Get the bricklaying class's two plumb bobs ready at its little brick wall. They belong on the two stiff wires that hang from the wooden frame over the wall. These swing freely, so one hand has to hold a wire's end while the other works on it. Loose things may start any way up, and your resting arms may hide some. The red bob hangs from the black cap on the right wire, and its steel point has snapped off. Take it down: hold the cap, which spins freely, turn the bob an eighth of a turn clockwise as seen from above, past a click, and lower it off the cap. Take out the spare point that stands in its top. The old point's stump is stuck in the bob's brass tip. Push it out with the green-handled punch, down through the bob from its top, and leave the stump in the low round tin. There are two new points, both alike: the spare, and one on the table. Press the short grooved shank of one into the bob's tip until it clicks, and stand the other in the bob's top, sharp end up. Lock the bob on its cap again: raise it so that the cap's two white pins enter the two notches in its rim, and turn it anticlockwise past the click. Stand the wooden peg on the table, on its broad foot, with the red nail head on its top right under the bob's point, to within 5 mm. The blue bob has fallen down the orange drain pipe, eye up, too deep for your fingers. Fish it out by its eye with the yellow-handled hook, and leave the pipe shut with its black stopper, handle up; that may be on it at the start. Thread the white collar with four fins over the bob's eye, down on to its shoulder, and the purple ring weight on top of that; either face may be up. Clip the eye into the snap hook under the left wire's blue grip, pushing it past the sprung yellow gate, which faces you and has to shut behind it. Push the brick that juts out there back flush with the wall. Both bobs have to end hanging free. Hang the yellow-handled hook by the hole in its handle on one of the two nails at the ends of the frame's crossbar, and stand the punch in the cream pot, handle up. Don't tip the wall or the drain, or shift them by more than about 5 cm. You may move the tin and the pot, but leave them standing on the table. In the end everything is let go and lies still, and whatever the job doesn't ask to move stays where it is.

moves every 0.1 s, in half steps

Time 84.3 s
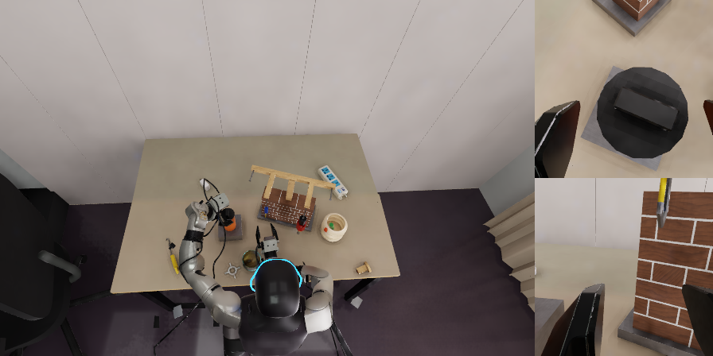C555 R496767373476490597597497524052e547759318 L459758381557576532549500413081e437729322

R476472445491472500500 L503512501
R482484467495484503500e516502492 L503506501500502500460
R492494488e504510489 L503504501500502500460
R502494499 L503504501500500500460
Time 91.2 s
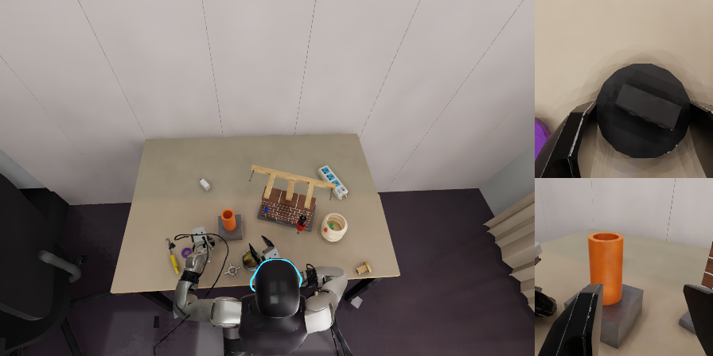C555 R488756353443500582582499557053e558752319 L431794366480576562595499531056e430756296

L501508493
L502506495
L502506495
L502506495
L502504495
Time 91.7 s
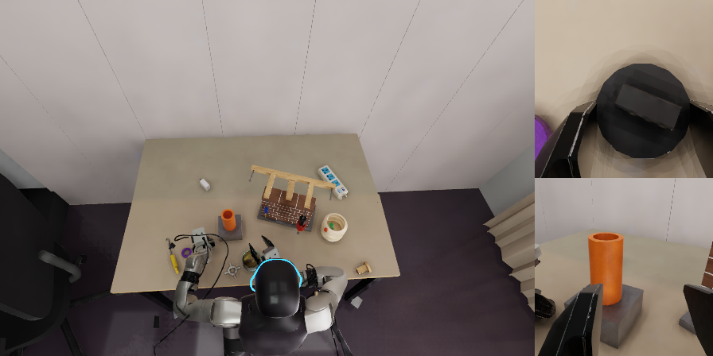C555 R488756353443500582582499557053e558752319 L430795365480576561595500531056e430756296

hold
hold
hold
hold
hold
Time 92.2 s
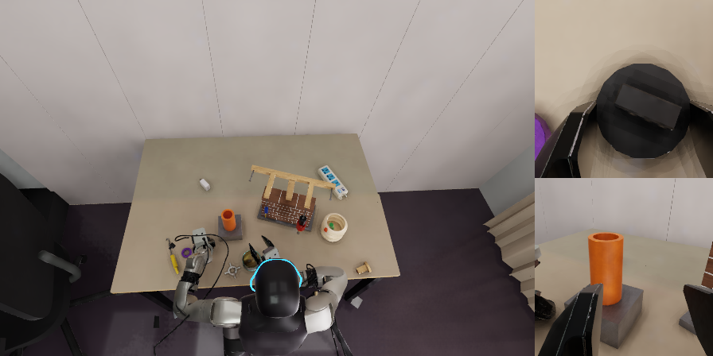C555 R488756353443500582582499557053e558752319 L431795365480576562595500531056e430756296

L500500500500498500523
L500500500500498500523
L500500500500500500519
hold
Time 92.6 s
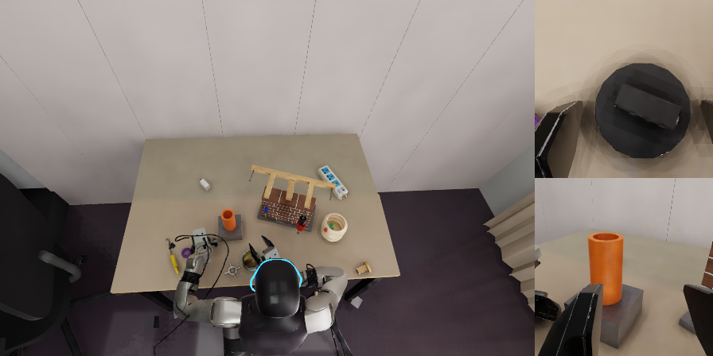C555 R488756353443500582582499557053e558752319 L431795365480576561595499531077e430756296

hold
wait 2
L500470491
L500442482
L504446485
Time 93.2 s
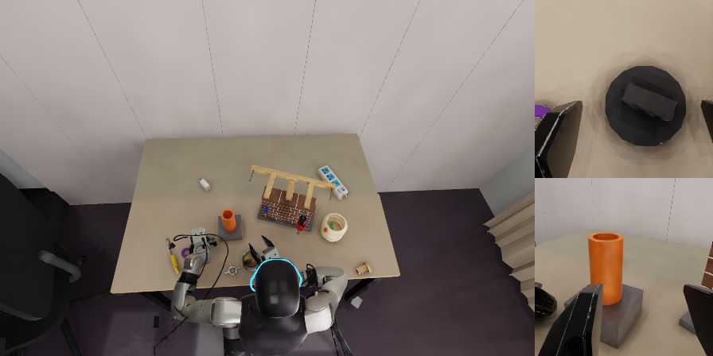C555 R488756353443500582582499557053e558752319 L431789364479576562595500531078e428754294

L488462470499500498467
L467472454499498498467
L452468446502498499480e485480441
L455470448504498498500e492486442
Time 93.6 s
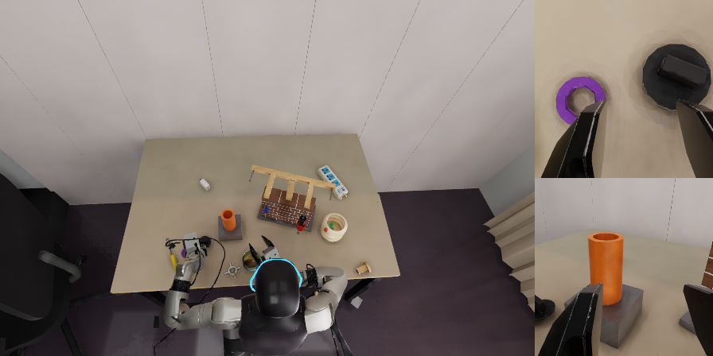C555 R488756353443500582582499557053e558752319 L425785355479577560595500533046e426750286

L450476446
L448482443504496503500
L461482465504498505500
L460484468504498505500
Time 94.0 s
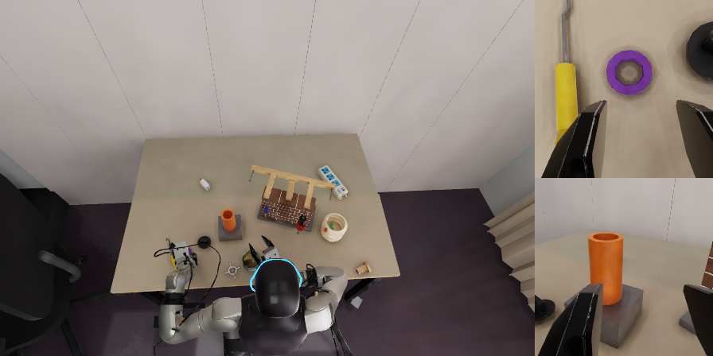C555 R488756353443500582582499557053e558752319 L418783345478577560594500534045e425747276

L453496454501496502500
L442500439501494502500
L459498460
L459516471
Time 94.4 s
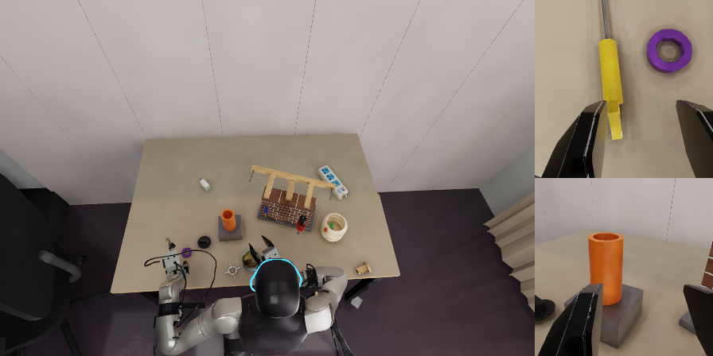C555 R488756353443500582582499557053e558752319 L411784337477577560594500535045e427745269

L457542472
L459542471
L463530474
L464518475
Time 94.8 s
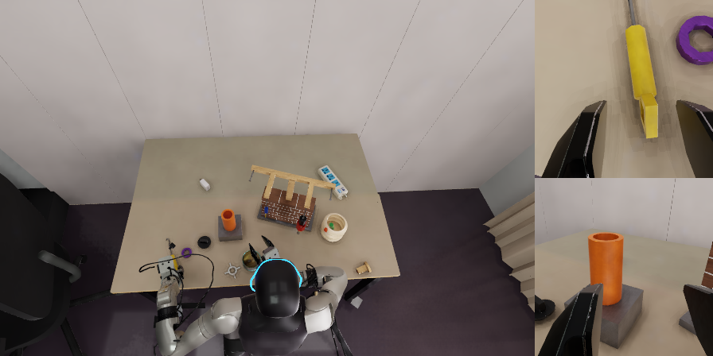C555 R488756353443500582582499557053e558752319 L406789335478576561594499535045e428746267

L458512473
L457506474
L469504482
L479498499
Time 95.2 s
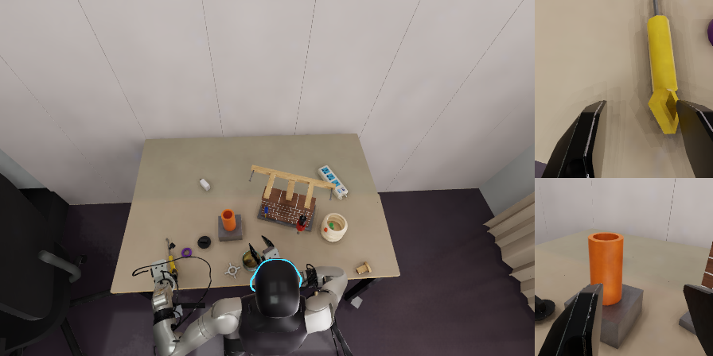C555 R488756353443500582582499557053e558752319 L400790332478576561594499535045e427744267

L490494511
L493496512
L494504501494496501500
L496504500496496500500
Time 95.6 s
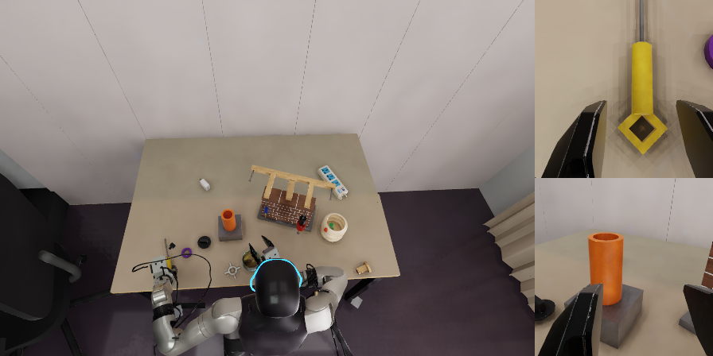C555 R488756353443500582582499557053e558752319 L399788335477575562594500535045e426744269

L496502502
L496500506
L495500507
L495502504
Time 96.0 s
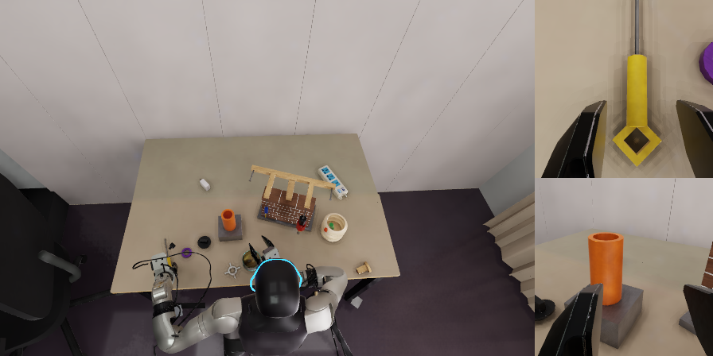C555 R488756353443500582582499557053e558752319 L399787337477575562594500535045e426745271

L495504498
L495506494
L495506494
L497504493
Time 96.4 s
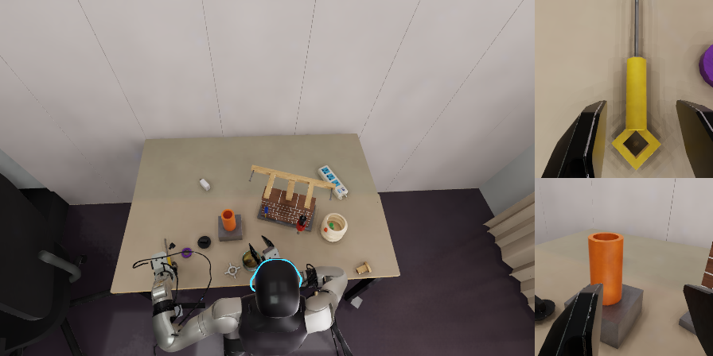C555 R488756353443500582582499557053e558752319 L399788338477575561593500536045e426745272

L497504493
L497504493
L496502495
L497502495
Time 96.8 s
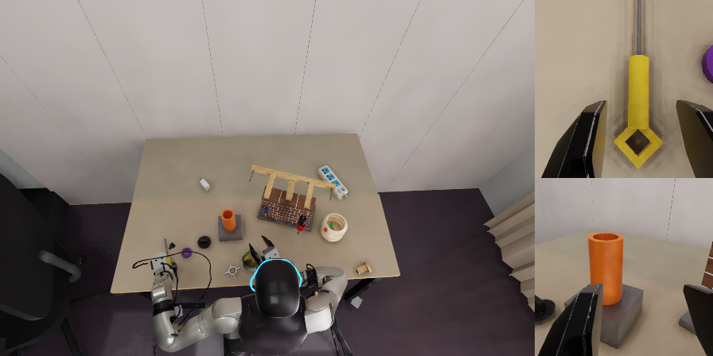C555 R488756353443500582582499557053e558752319 L399788337476576561593500536045e426744272

L498502496
hold
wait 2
L497512508500502500500
L496526515
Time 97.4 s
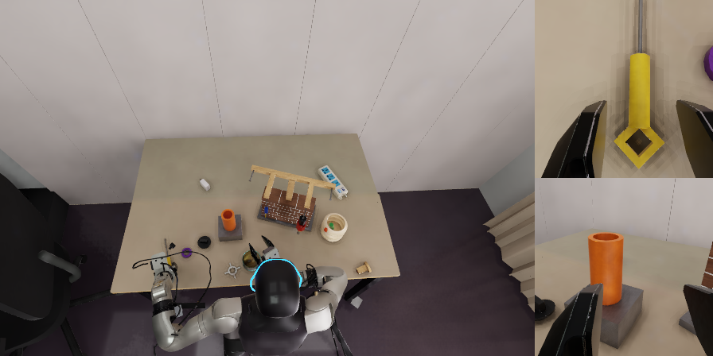C555 R488756353443500582582499557053e558752319 L399788337476576560593500537045e425745272

L493538519499504503500
L493542517497506504500
L495536509
L496526502
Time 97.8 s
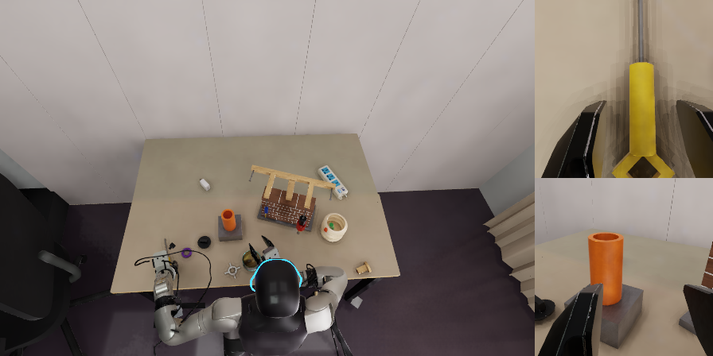C555 R488756353443500582582499557053e558752319 L397794341477576560594501534045e425747276

L500514500500500500460
L501508502500500500460
L503504501502500499470
L501502502500502500485
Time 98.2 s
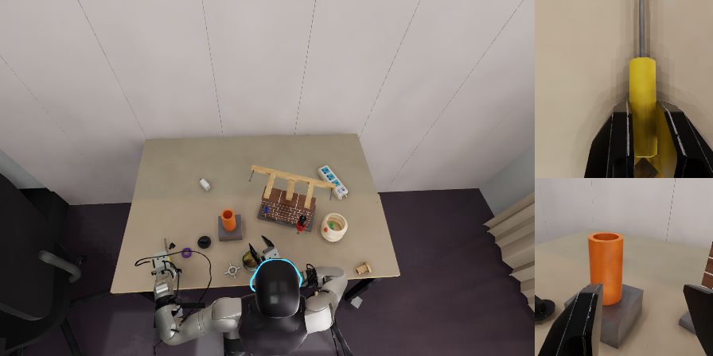C555 R488756353443500582582499557053e558752319 L397795341477576560594501534016e425748277

L501502502500502500485
L500502500500500500485
L505466511497504504490
L509430524495506507490
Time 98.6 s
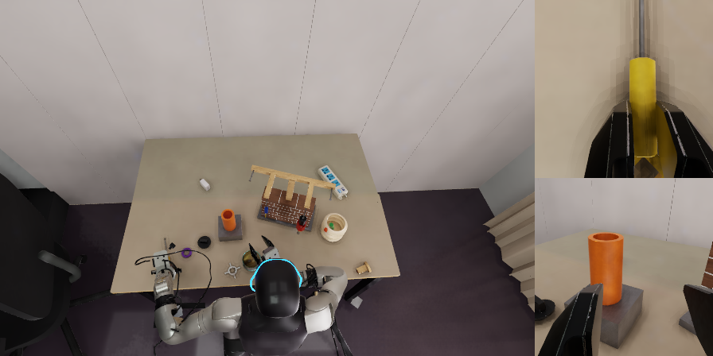C555 R488756353443500582582499557053e558752319 L397793342476577559594504533016e425746278

L522420550488516512490
L530430568485524519490
L533446560477528522490
L529460537472526525490
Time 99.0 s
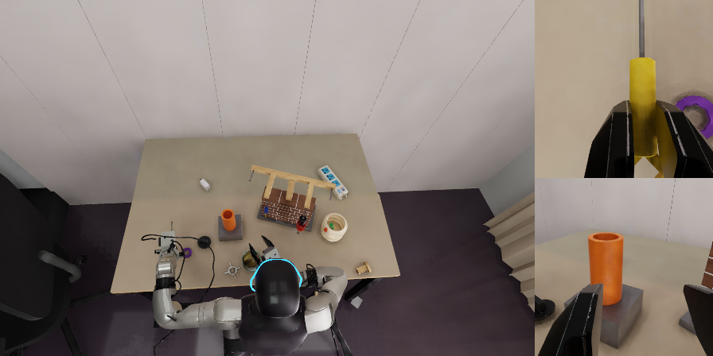C555 R488756353443500582582499557053e558752319 L403778355476578558597517517016e422738288

L525462524470524526490
L524460517470524526490
L522460509469526528490
L520460504469526528490
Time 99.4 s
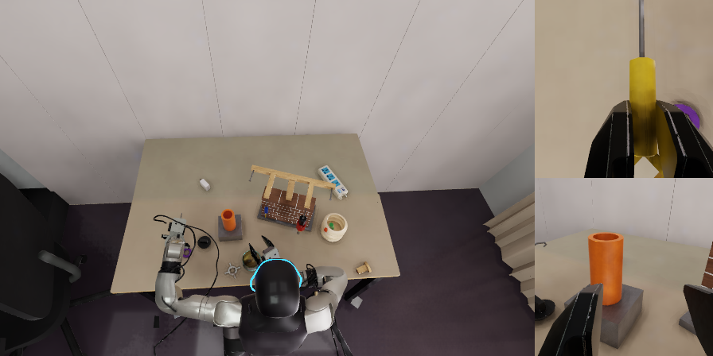C555 R488756353443500582582499557053e558752319 L409768361474582551594533497016e423730298

L518460500469526528490
L515458499470524530490
L513460498471524532490
L513460498471524532490
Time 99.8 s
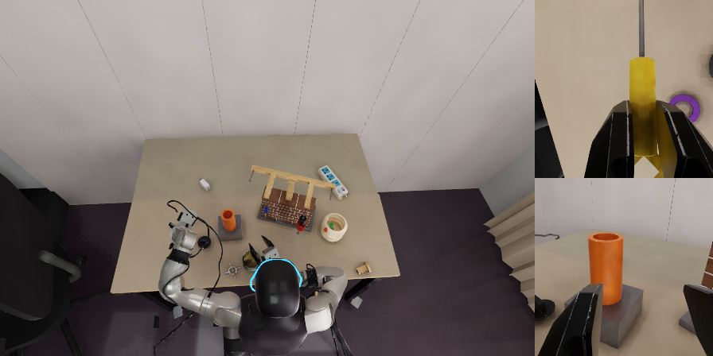C555 R488756353443500582582499557053e558752319 L414760363470584546587544477016e425724305

L513462496471526532490
L513462496471526532490
L516464497471526532490
L515462499473526531490
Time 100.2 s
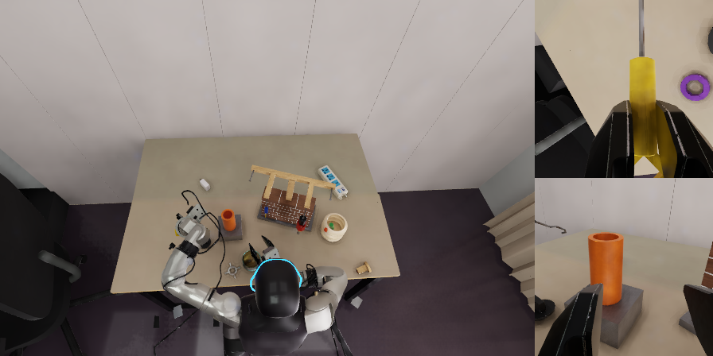C555 R488756353443500582582499557053e558752319 L419751364464584540573552456016e429716309

L519464502475528530490
L520462504475528530490
L522460505475530532490
L523458507477530531490
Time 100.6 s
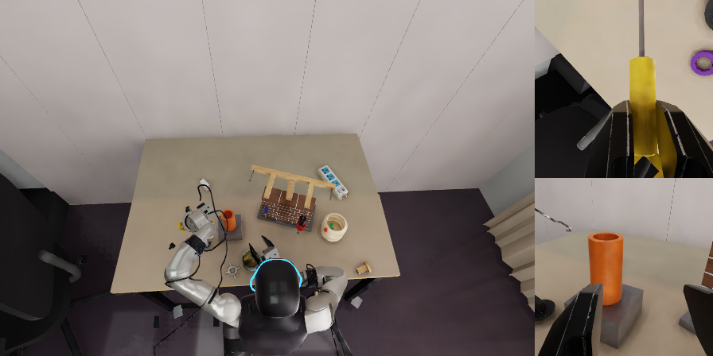C555 R488756353443500582582499557053e558752319 L424742365457583535551554433016e433708311

L525458506479530530490
L529458508479530530490
L529456510481530529490
L530456512481530529490
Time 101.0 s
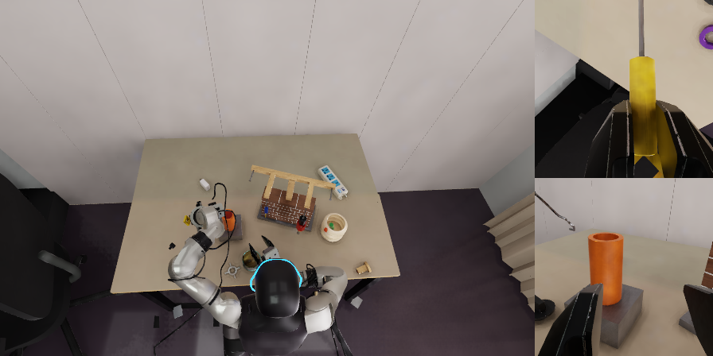C555 R488756353443500582582499557053e558752319 L430736366451581533527550418016e438702312

L528456513483530528490
L529458515483530528490e538460501
L532460516483530528490e540460501
L531466514481530525490
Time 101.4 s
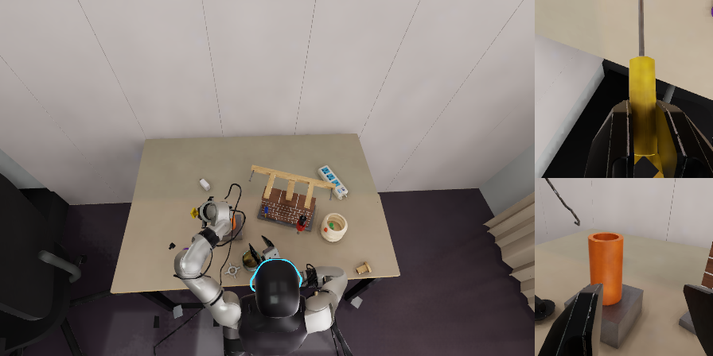C555 R488756353443500582582499557053e558752319 L437730368445576534502542409016e444697313

L529472515481530525490
L535466517484530526490
L537466522484532528490
L538466524486532527490e545476505
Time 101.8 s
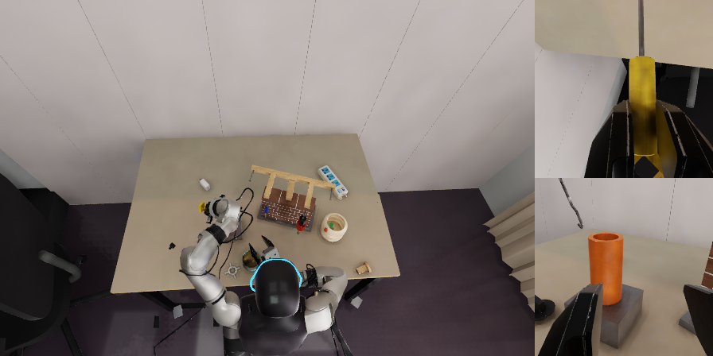C555 R488756353443500582582499557053e558752319 L443728370442573535481530406016e448695315

L539470526485532525490e549476505
L539476526484530523490
L535484527486526522490
L533484526489524519490
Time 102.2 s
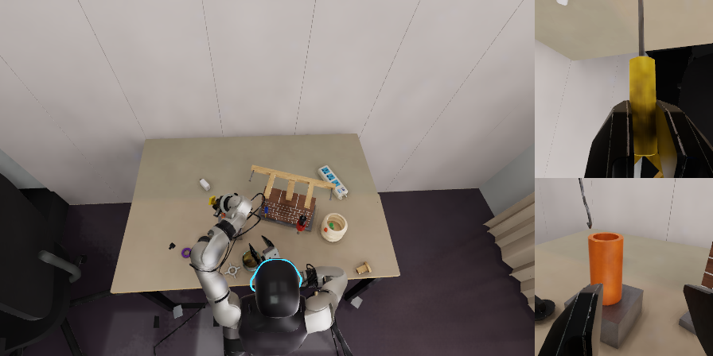C555 R488756353443500582582499557053e558752318 L451726375439569539456512411016e456692317

L527484525492520515490
L521484521497516512490
L518484518499514512490
L515484517500510509490
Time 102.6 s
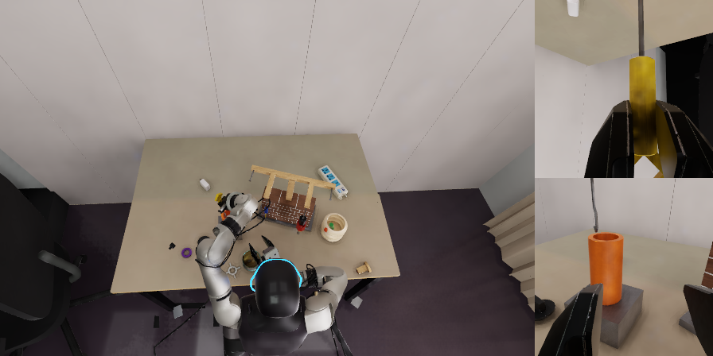C555 R488756353443500582582499557053e558752318 L455726378439568541446503416016e459693319

L514484515502510508490e525494501
L512482516502508508490e524494499
L509486514501506506490
L506484513503504505490
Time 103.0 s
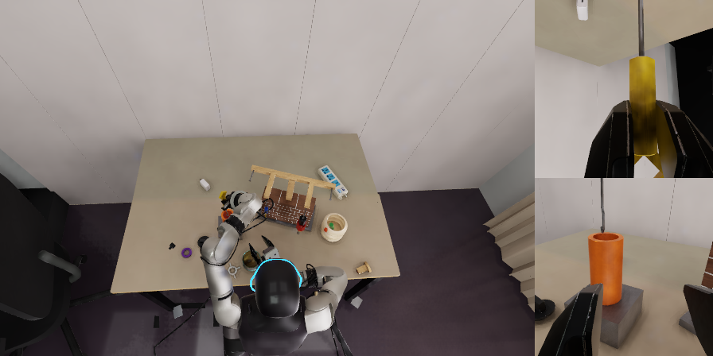C555 R488756353443500582582499557053e558752318 L458727380440567543441499419016e462693320

L502484508504502505490
L499484507
L496484506505498502490
L495482504505498502490
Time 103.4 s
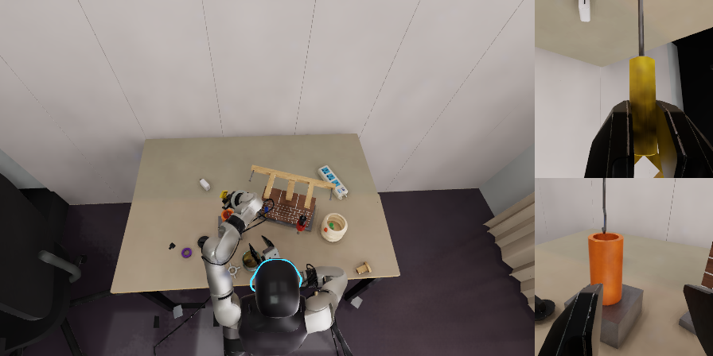C555 R488756353443500582582499557053e558752318 L459727380440567544440498420016e463693321

L497482504505498502490
L497484504505498502490
L497486504505498502490
L498490501
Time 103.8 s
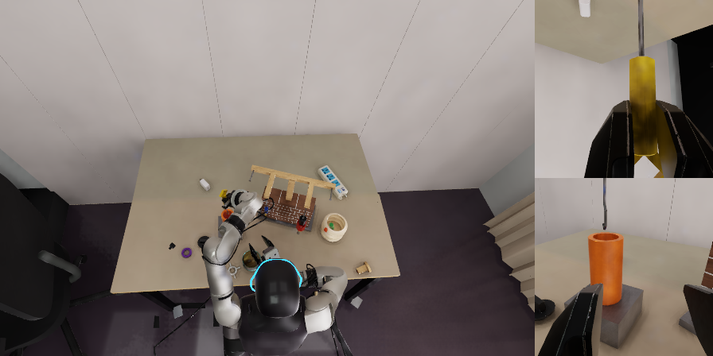C555 R488756353443500582582499557053e558752318 L459726380439566544440498420016e463693320

L498494501
L498496501
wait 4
L504508500502500499490
L507518501504502498490
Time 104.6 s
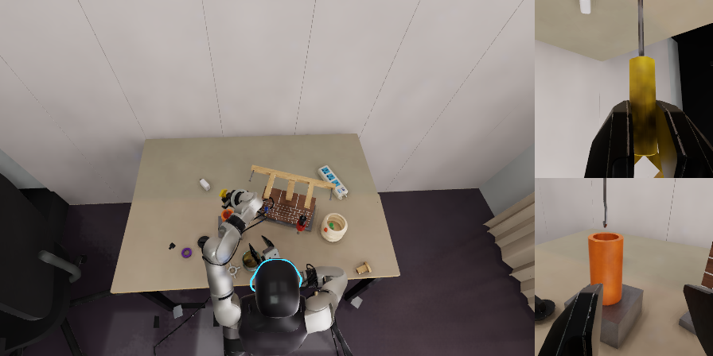C555 R488756353443500582582499557053e558752318 L458725381439565545440499420016e463693320

L509538500
L507552497
L505560496
L506562495
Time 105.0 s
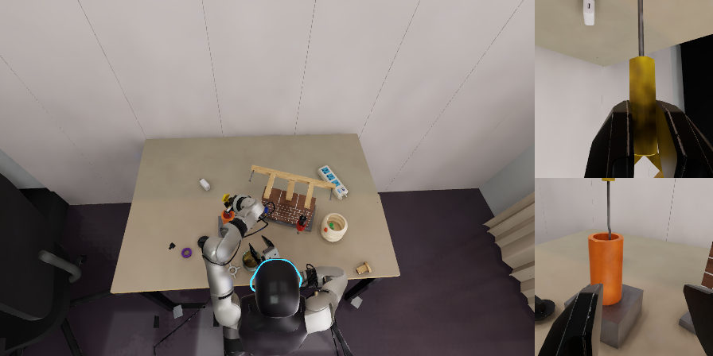C555 R488756353443500582582499557053e558752318 L460734380440565546440501420016e463694322

L505560497
L502556499
L500552500
L500552500
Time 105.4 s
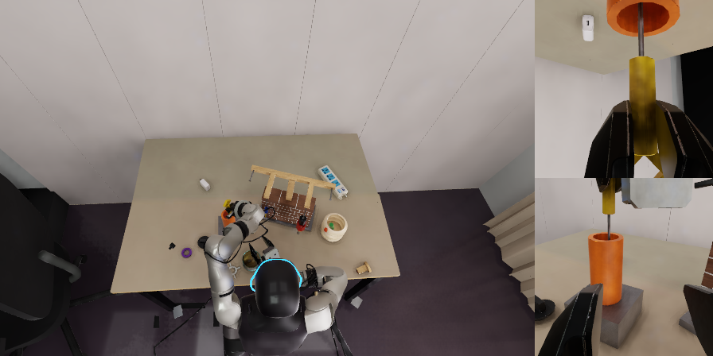C555 R488756353443500582582499557053e558752318 L460743380440565546440501420016e464697324

L496534502
L494516505
L492504506e486512507
L488502508e484514508
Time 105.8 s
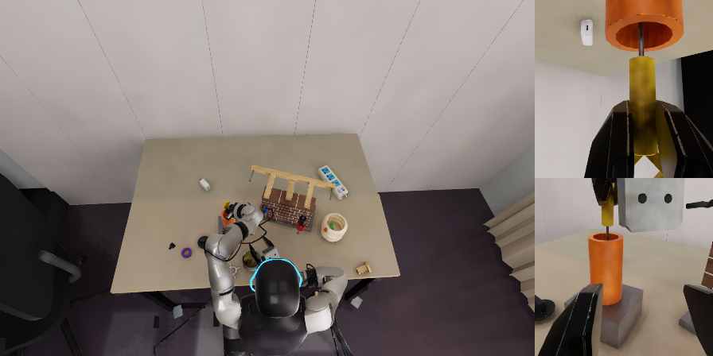C555 R488756353443500582582499557053e558752318 L459746381439564546440501420016e463699326

L493500508
L495498509
L495492504
L498484501
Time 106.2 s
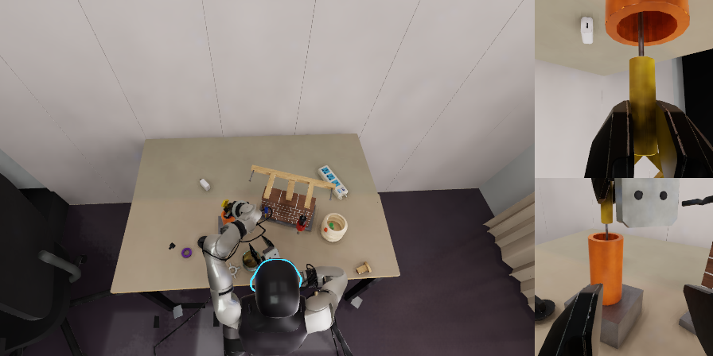C555 R488756353443500582582499557053e558752318 L458746382439564546439500420016e462700326

L501478497
L505474496
L505454496
L505430496
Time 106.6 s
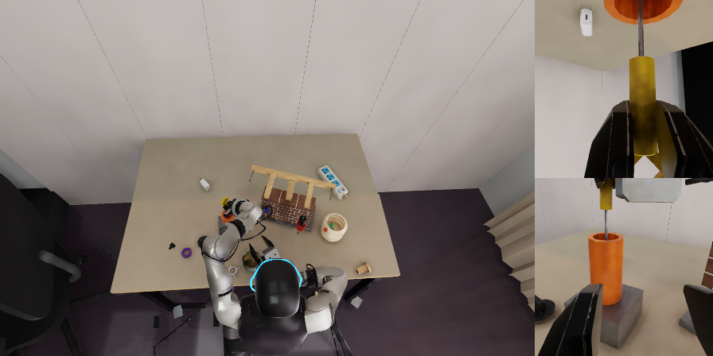C555 R488756353443500582582499557053e558752318 L458739382439564547439500420016e461697324

L505402496501506497490
L503386496499512498490
L502400499497524499490
L504422498497534499490
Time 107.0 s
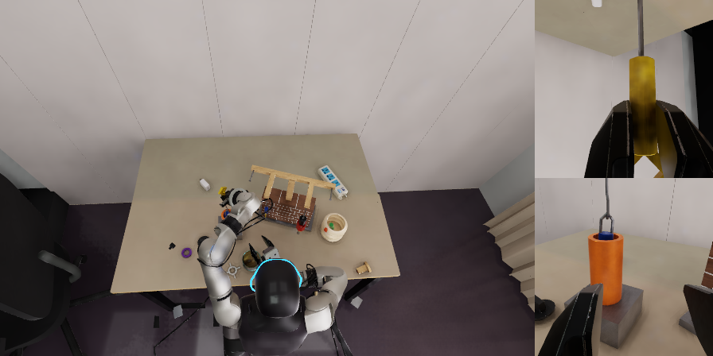C555 R488756353443500582582499557053e558752318 L458722382442564551434501425016e460692319

L504436498497540499490
L507436501498542501490
L507436501498542501490
L509436500500542500490
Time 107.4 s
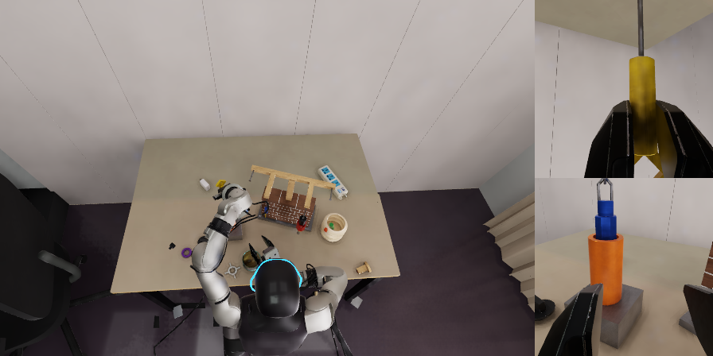C555 R488756353443500582582499557053e558752318 L458709382457565563417500444016e457690315

L510438497500544500490
L512440497500544500490
L529464482499542498490
L550488469499542498490
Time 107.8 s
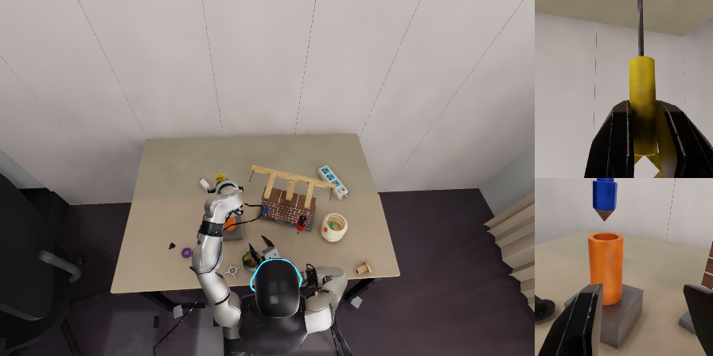C555 R488756353443500582582499557053e558752318 L460700380474564572406501466016e456689313

L565514460497542499490
L577526456496542502490
L558524468498528501490
L557524470498526501490
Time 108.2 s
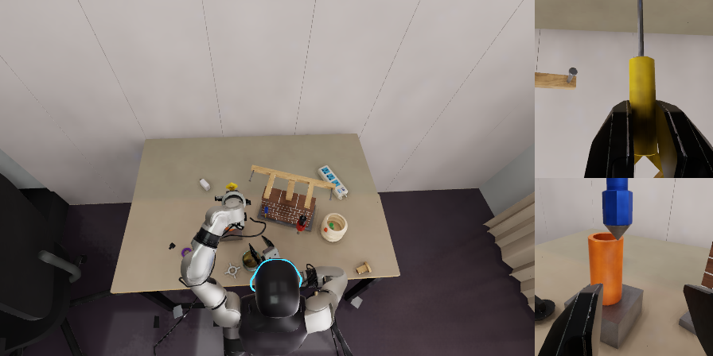C555 R488756353443500582582499557053e558752318 L469703373489565575401500486016e450688307

L552522470500524500490
L551520469499524498490e475514499
L539514479501516497490e481514507
L536508483501516497490
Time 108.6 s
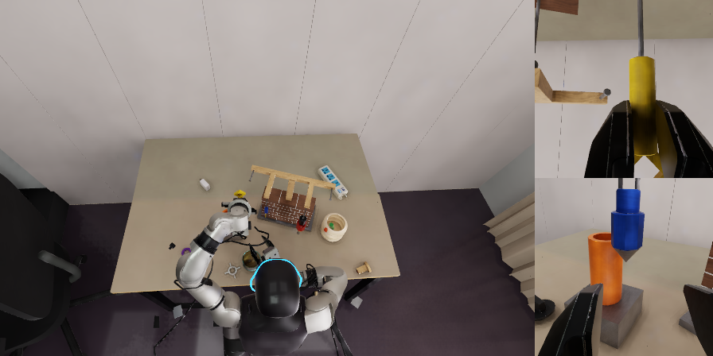C555 R488756353443500582582499557053e558752318 L476707369498566575400500497016e447689306

L533504482504514498490
L528508484502514499490
L526508485502512499490
L524506486501512497490
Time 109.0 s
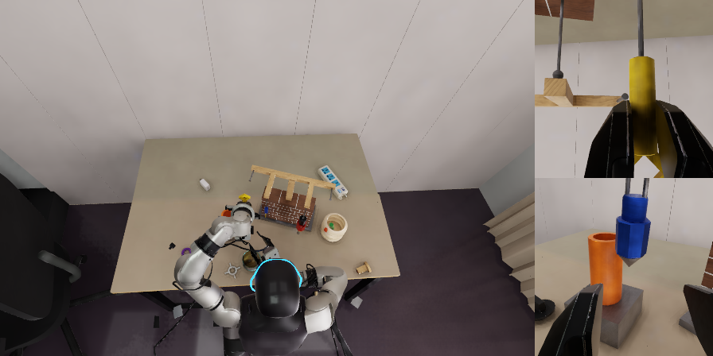C555 R488756353443500582582499557053e558752318 L479708366502565576400499504016e446690306

L523504487501510497490
L522504490501510497490
L522504490501510497490e494508510
L518502491501508497490e494510510
